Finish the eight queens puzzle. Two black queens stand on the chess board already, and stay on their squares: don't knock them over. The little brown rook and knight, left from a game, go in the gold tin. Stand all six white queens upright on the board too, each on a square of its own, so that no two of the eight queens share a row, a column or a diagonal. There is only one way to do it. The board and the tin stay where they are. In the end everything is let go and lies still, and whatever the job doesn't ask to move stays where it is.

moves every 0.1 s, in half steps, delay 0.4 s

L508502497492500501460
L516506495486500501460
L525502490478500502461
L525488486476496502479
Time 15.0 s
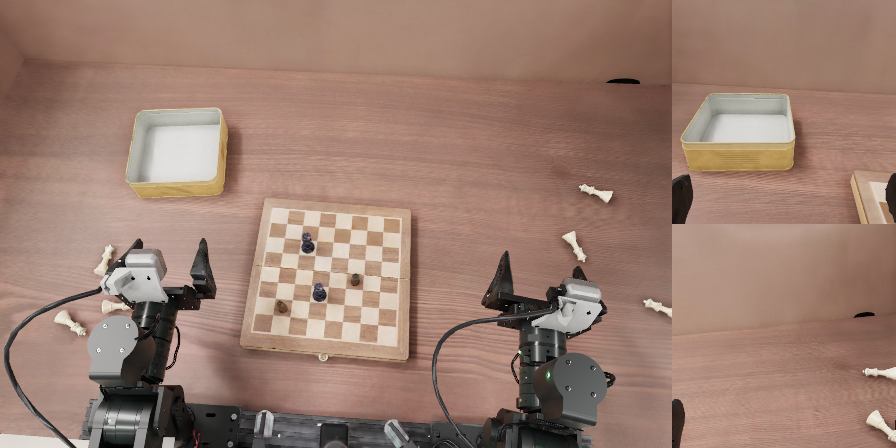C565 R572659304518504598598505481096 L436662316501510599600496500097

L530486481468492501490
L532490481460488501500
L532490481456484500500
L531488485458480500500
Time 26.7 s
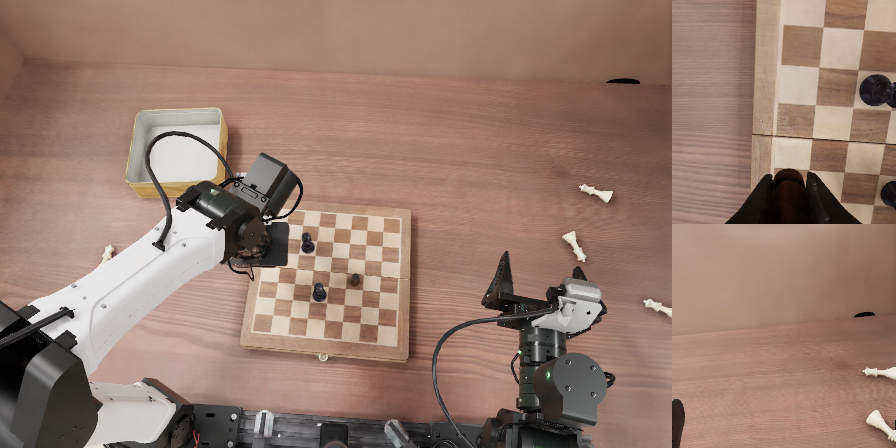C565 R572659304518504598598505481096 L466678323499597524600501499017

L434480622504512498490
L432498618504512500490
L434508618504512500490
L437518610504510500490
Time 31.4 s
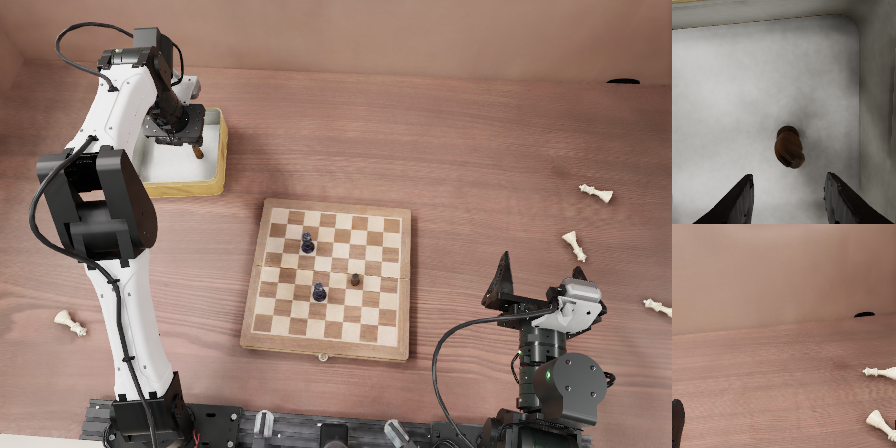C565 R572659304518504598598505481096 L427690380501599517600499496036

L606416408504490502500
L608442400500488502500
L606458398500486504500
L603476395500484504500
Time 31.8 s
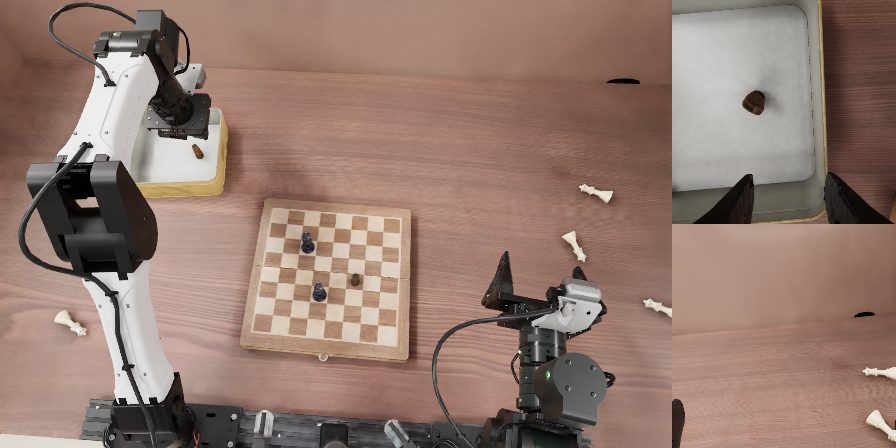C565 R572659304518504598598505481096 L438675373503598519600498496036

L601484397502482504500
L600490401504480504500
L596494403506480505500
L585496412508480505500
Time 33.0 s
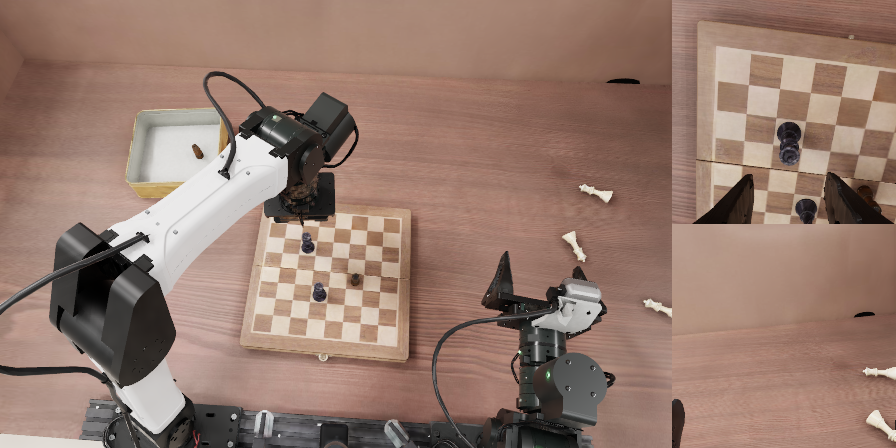C565 R572659304518504598598505481096 L488673330497599516600502505036

L557506437512486501500
L544518450510486501500
L531530461508486503500
L514538475506488505500
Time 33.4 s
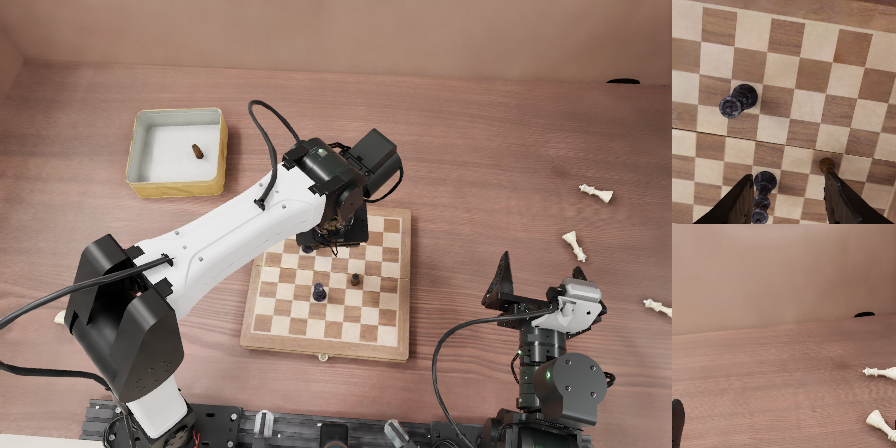C565 R572659304518504598598505481096 L500674320497598518600502507036

L502542482505492508500
L495536488505494506500
L493530493505496506500
L491520493505498508500
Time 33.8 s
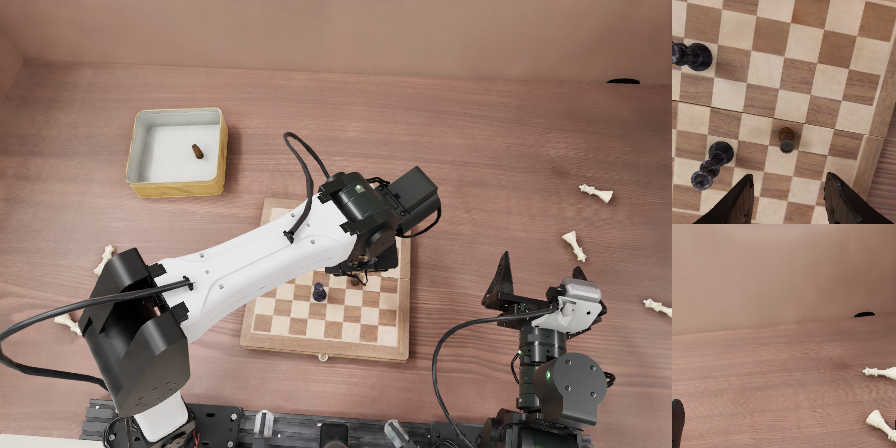C565 R572659304518504598598505481096 L508676313498598521599499511036

L491514493505498508500
L491510493505498506500
L492510495505500506500
L494508495505500506500
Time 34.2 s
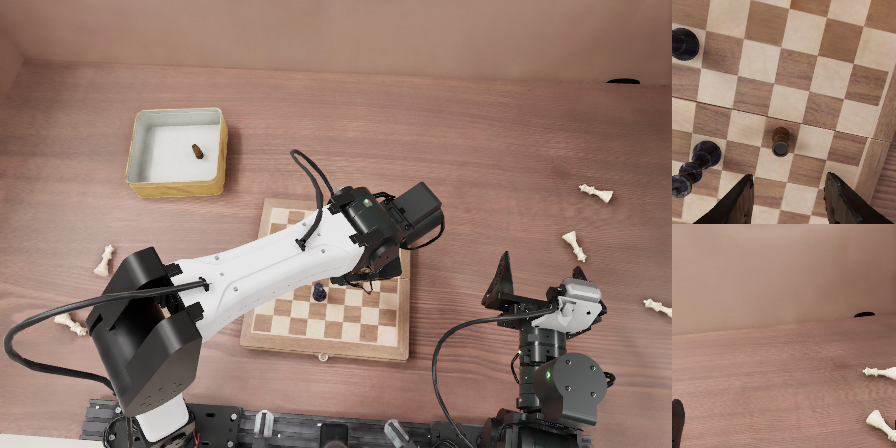C565 R572659304518504598598505481096 L508680312498598522599499513036

L494506495505500506500
L494504495
L496502498
hold
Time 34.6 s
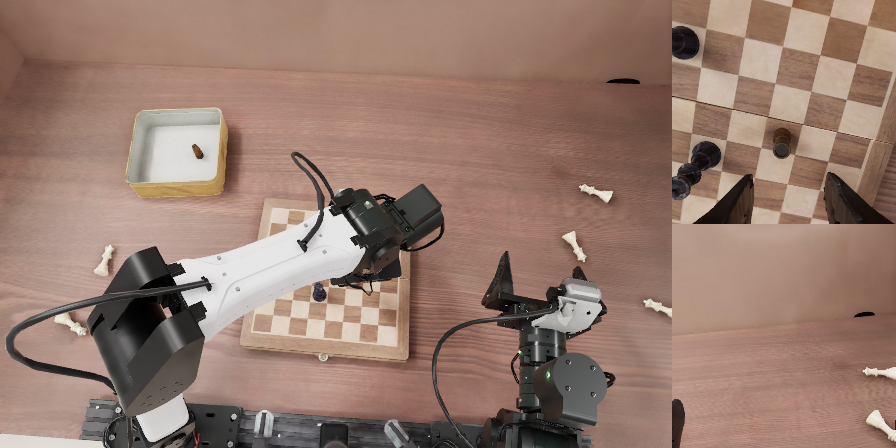C565 R572659304518504598598505481096 L508681312497598522599500513036

hold
hold
hold
L500522502
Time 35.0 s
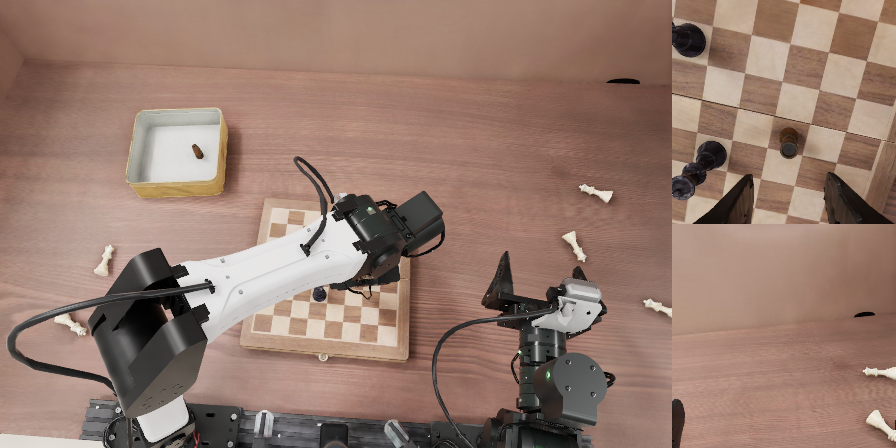C565 R572659304518504598598505481096 L507682311495597523599502513036

L500540504
L496550502
L494548503
L494544503
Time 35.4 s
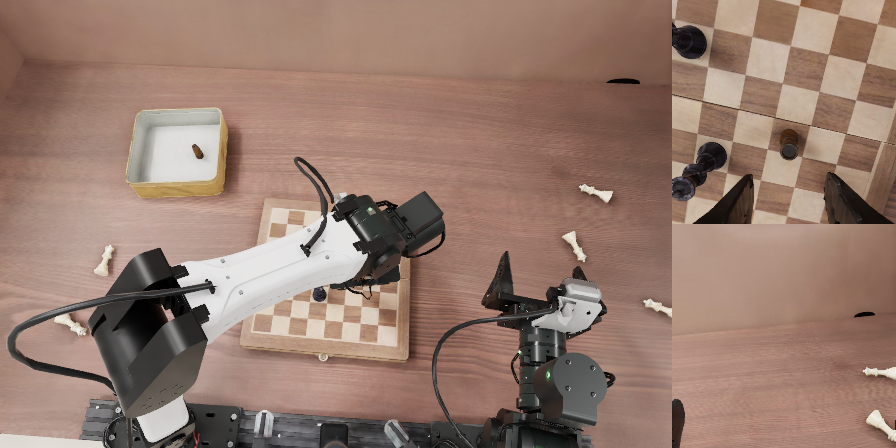C565 R572659304518504598598505481096 L508682312496597524599501513036

L492536505
L494524505
L494522503
L494522503
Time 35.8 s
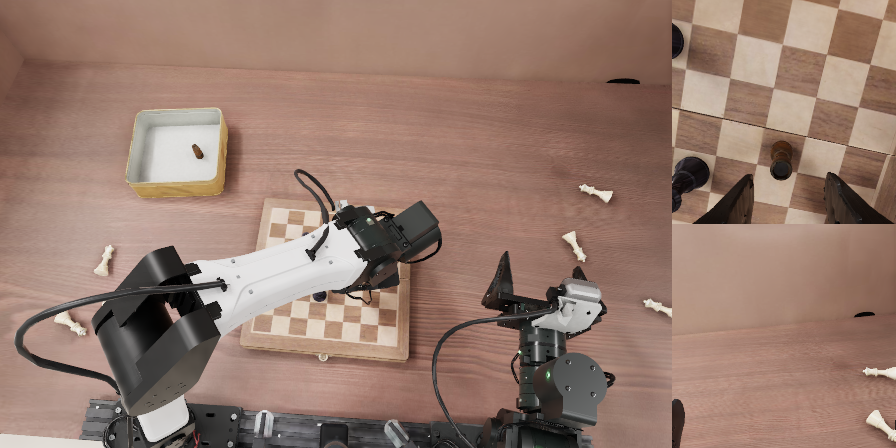C565 R572659304518504598598505481096 L508689312496597525599500513036

L494526503
L494528505
L494528505
L492522503
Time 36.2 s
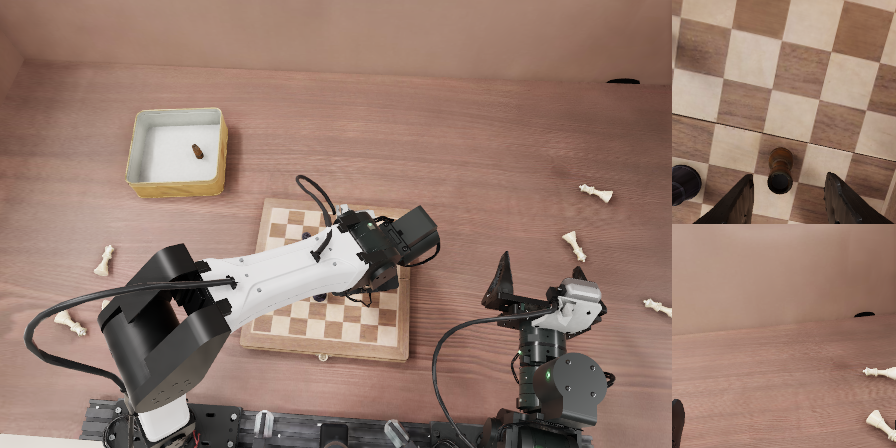C565 R572659304518504598598505481096 L508692312497597525599500513036

L492516503
L492510505
L494510505
L494510505
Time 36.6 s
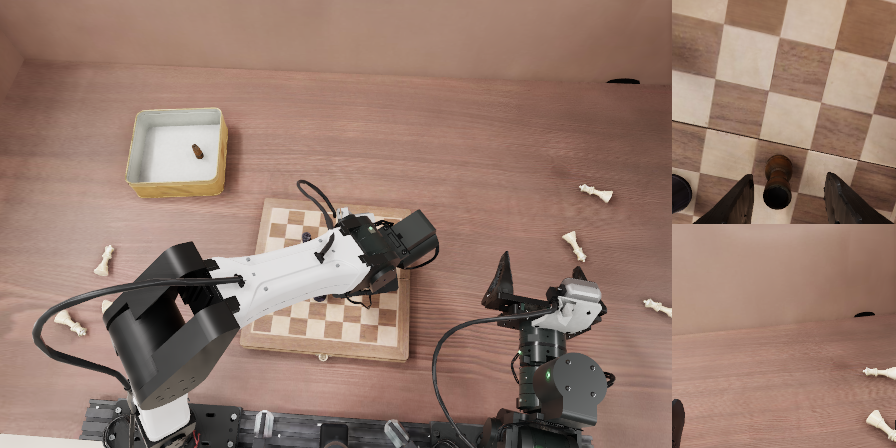C565 R572659304518504598598505481096 L508695312496597525599500513036

L494510505
L494508505
L494504505
L498500502
L500500500
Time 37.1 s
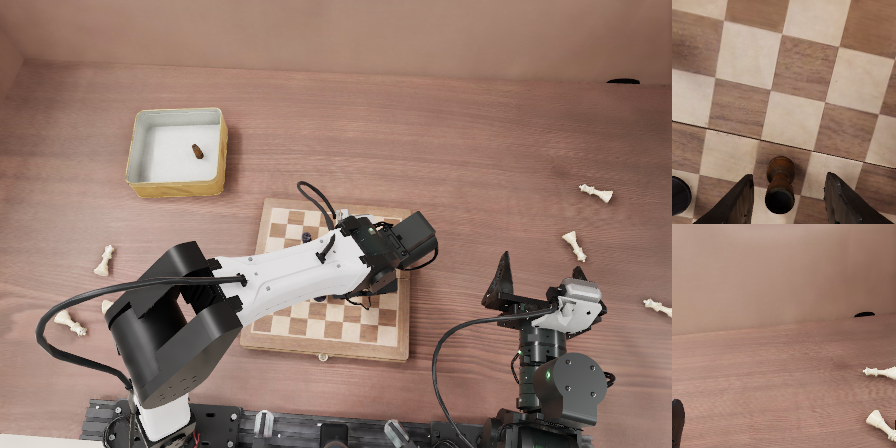C565 R572659304518504598598505481096 L508696312496597524599501513036

hold
hold
L500500500498500500473
L500498500498500500473
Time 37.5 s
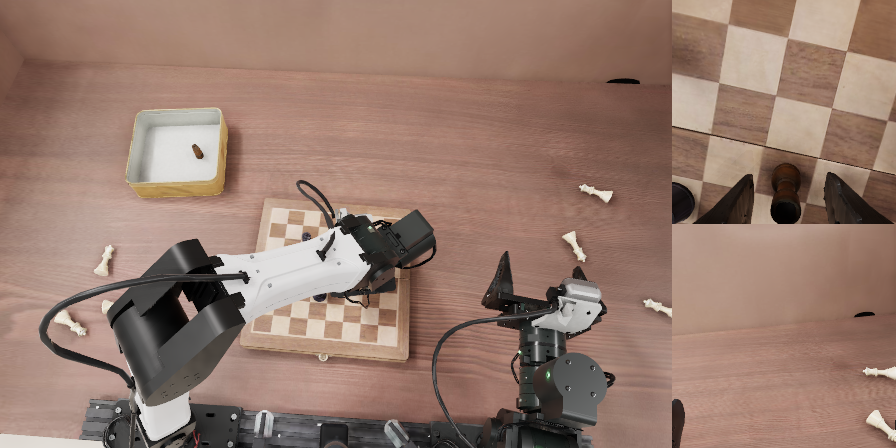C565 R572659304518504598598505481096 L507696312495597524599502513036

L502498500500500500488
L502496500
hold
hold
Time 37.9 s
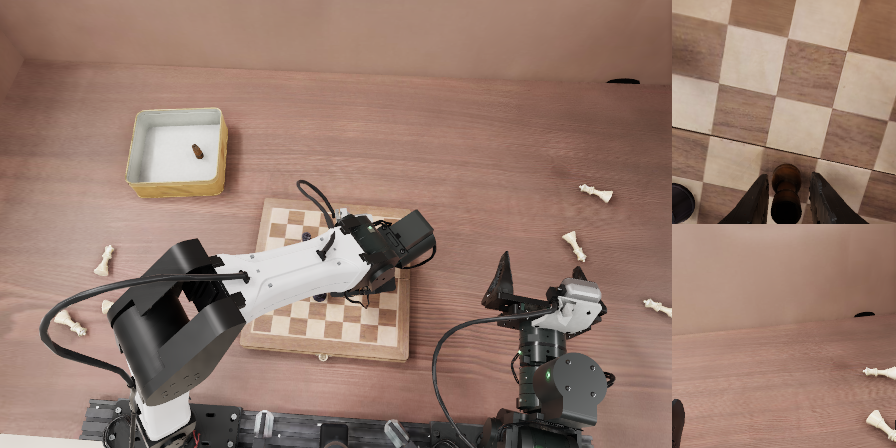C565 R572659304518504598598505481096 L507696313495597524599502513013

L502496500
L504496500
L504496500
L504496500
L504496502
L504496502
L504496502
L504496502
L504496502
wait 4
L500482500
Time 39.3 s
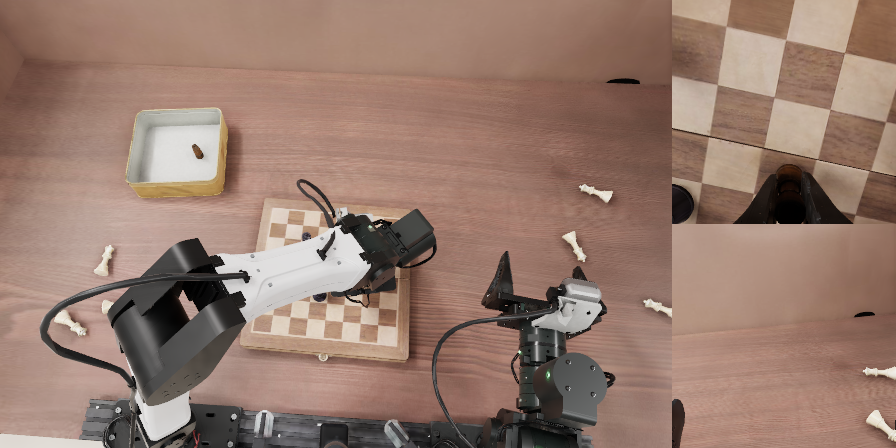C565 R572659304518504598598505481096 L508696313495597524599502513013

L500464500
L500432504
L501406508
L486394521503500492500
L471390537505500490500
L446410551503500492500
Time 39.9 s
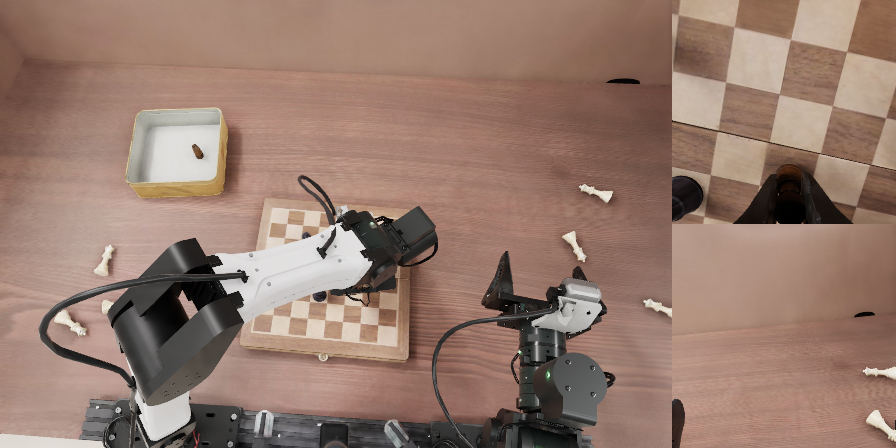C565 R572659304518504598598505481096 L507693312492597522599505513013

L433428558501502494500
L428448554500504496500
L432456552500506496500
L436462548502508496500
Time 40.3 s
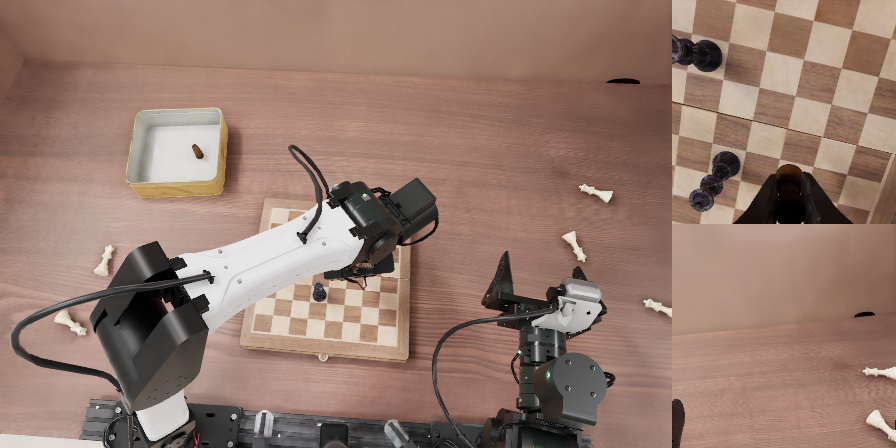C565 R572659304518504598598505481096 L502678317493597522599504515013

L438464546501508494500
L434468546501508494500
L432472548502508496500
L421478557502510496500
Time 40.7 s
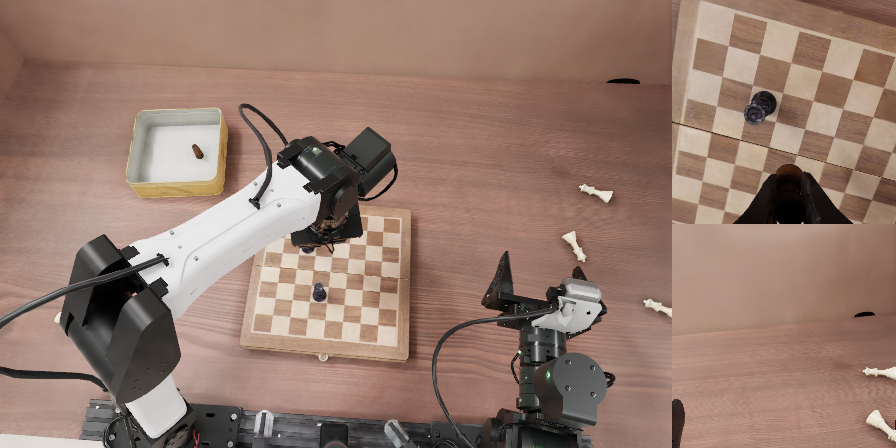C565 R572659304518504598598505481096 L490673326493598520598504517013

L411484564502510496500
L398490573502510496500
L395496579502510496500
L395504583502512498500
